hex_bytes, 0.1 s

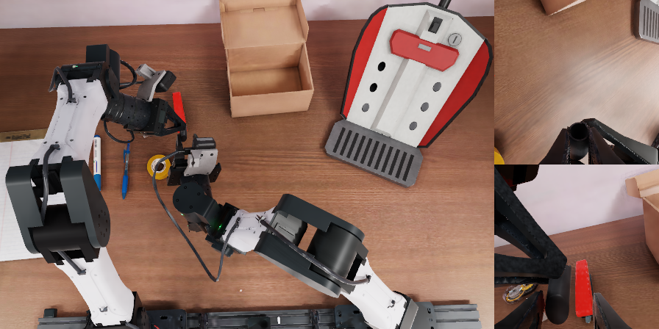R -129 792 349, -22 9 97, 93 32 18, 33. L -144 774 373, 68 73 7, 71 -64 -30, 12. Camera 913, 0 94 35, 100 0 0

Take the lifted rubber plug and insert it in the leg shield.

8037FD7FC800800800A24800800800800800800F1C
